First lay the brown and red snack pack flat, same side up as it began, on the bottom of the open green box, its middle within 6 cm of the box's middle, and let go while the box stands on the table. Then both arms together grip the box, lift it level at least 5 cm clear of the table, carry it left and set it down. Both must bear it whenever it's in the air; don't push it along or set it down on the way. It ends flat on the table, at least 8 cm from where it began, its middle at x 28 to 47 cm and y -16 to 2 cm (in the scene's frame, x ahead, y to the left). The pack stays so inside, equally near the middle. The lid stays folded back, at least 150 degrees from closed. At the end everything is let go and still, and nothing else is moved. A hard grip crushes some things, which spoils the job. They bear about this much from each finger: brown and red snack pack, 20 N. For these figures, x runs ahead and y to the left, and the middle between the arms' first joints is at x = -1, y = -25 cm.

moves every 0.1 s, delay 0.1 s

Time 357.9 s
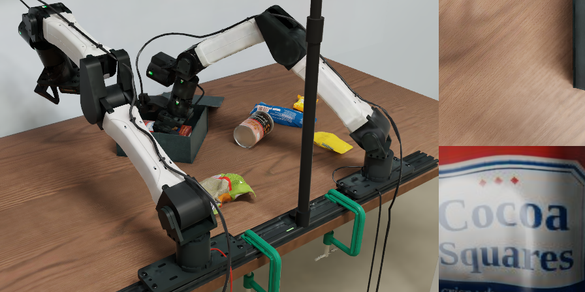C529 R465673565469595508526500596090 L412639552509591540598500478091

R479468509505499509500
R482457507504499508500
R489451504503499505500
R495447502502499503500
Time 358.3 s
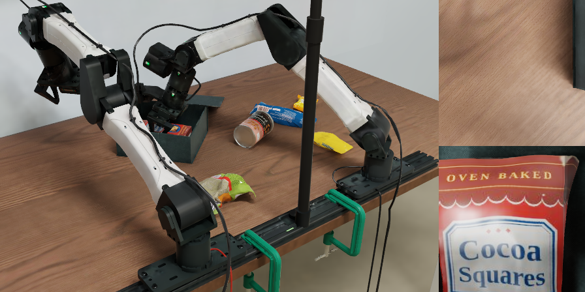C529 R461666567464593511526499596090 L412639552509591540598500478091

R494455502503499504500
R494459502503506505500
R498462501502513504500
R502461500502520503500
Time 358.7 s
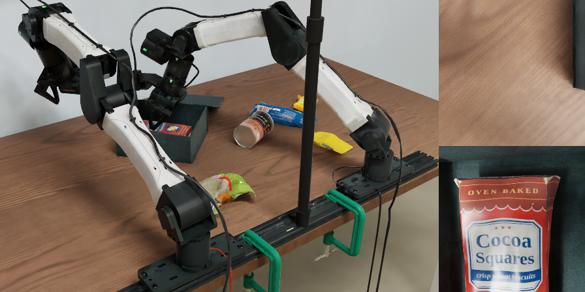C529 R460658567465593510528500596090 L412639552509591540598500478091

R506461501503525503500
R510462498503527502500
R512461495504528502500
R515464495505529503500
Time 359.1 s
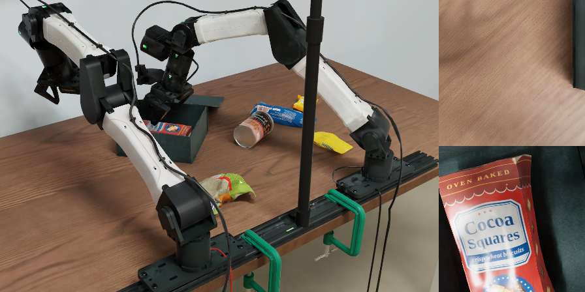C529 R464655567472595516549500587090 L412639552509591540598500478091

R518469496505529502500
R522476497505530502500
R522482497505530501500
R522485497505530501500 L504507500
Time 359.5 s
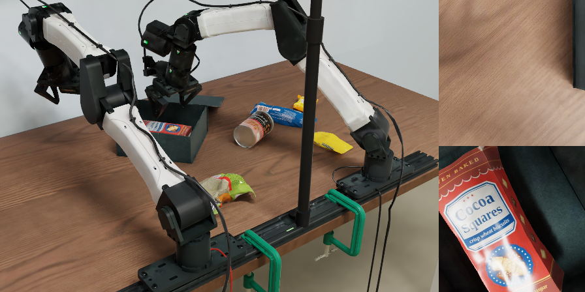C529 R468651566478594524571499570090 L412639552509591540598500478091

R521485496505530502500 L507514501
R521484496506530503500 L517522506501500499500
R521483497506530503500 L533518504501500498500
R521482497506529503500 L540496515505500499500
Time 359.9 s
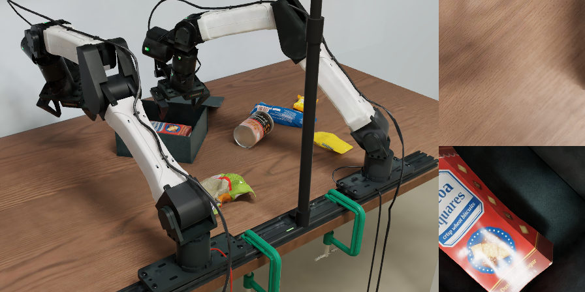C529 R474652565487594530588497547090 L413650553509591540597500478091

R520483497507529503500 L541484523507499499500
R520483497507529503500 L539481526508498498500
R520484497507529503500 L538484526508498497500
R519484498507528503500 L536486523507498497500
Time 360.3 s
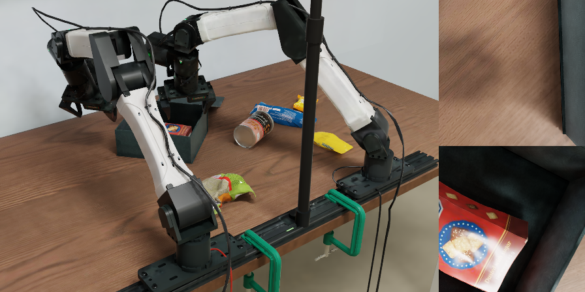C529 R480652563498594534598495521090 L424652562510589545597502476091

R516484499507525503500 L532486520507498497500
R512484499507521503500 L528484516506497497500
R505484500507514503500 L519481509505497497500
R502484500507511504500 L516480507505498498500
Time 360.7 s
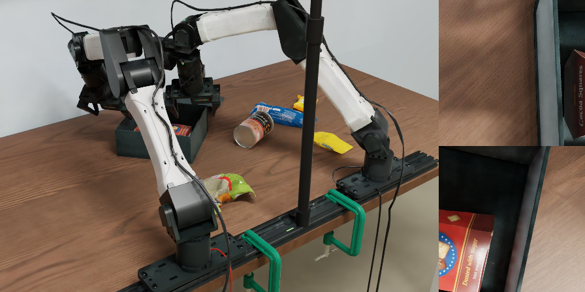C529 R485652563507594535600494497090 L432655569511587549597501477091

R502486500507510503500 L515479508505499499500
R504487499507509502500 L516479508505499499500
R503488500507508501500 L517480508505500499500
R503488500506506501500 L516481506504499499500
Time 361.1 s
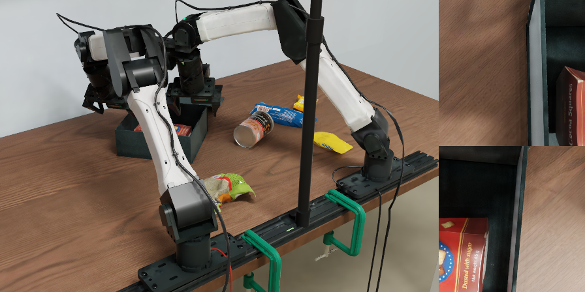C529 R486651562509593535599496486090 L435655571511585551597501478091

R502488500506506501500 L514481505504499499500
R502490500506505501500 L513480505504499499500
R502490500506505501500 L513480505504500499500
R501490500506503500500 L511480504504500499500
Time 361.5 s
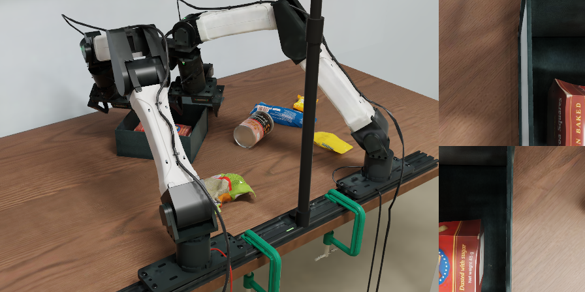C529 R487651562511593535598496481090 L437655573511585552598500478091

R501490500505502500500 L509480502504500500500
R499490501505501500500 L507481501504500500500
R499491501505500500500 L507481500503500499500
R499492501505499500500 L507480500503500499500
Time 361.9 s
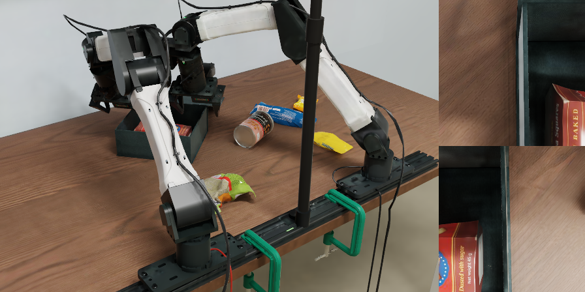C529 R488651562512593535597497477090 L438655574511584553598501478091

R499494500505499500500 L507479501503500499500
R500495500503500500500 L507481500
R501496500 L506488500
R501496501 L503497499
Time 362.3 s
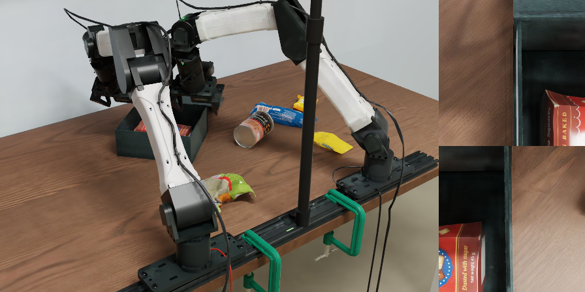C529 R487650562512591539597497478090 L439650575511583555598501478091

R500497501 L501504498
R500497500 L500506498
R500497500 L499506499
R500497500 L499505499
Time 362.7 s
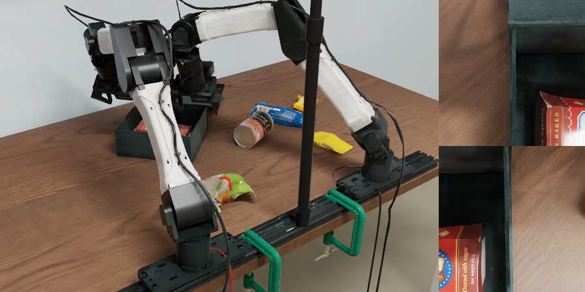C529 R487649562512591539597497477090 L440649574512582555598501478091

R500497500 L499504500
R500497500 L499504500
R500497500 L499504500
R500497500 L499504500
R500497500 L499503500
R500497500 L499503500
R500498500 L499503500
L499503500
L499503500
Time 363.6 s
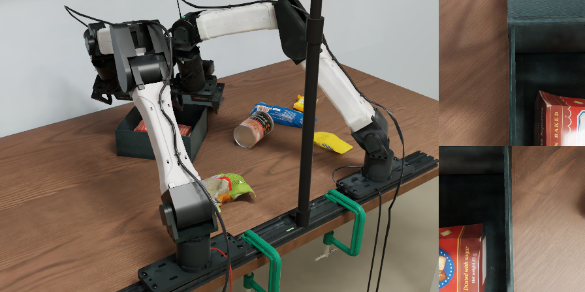C529 R487649562511591539597498477090 L440649574512583555598501478091

L499503500
L499503500
R500510503500500499460 L500512503500500500460
R500520506500500499460 L500521507500499500460
R502519505500500499460 L500521505499499500460
